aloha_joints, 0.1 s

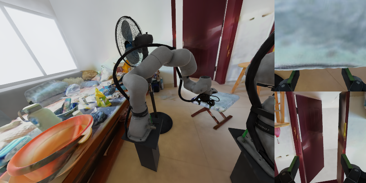R joints -52 53 13 -102 113 115 21, 667 -617 450, 96 26 -7, -26 96 0, 91. L joints -44 61 -1 -92 9 163 -17, 490 -189 262, 15 -10 -98, -56 -83 0, 91. Camera -436 49 883, 81 45 -39, 40 -89 -20
[-0.770, 1.059, -0.014, -1.612, 0.154, 2.845, -0.296, 1.00, -0.916, 0.931, 0.227, -1.785, 1.977, 2.004, 0.358, 1.00]

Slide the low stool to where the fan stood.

[-0.745, 1.121, -0.028, -1.504, 0.160, 2.786, -0.250, 1.00, -0.916, 0.931, 0.227, -1.785, 1.977, 2.004, 0.358, 1.00]
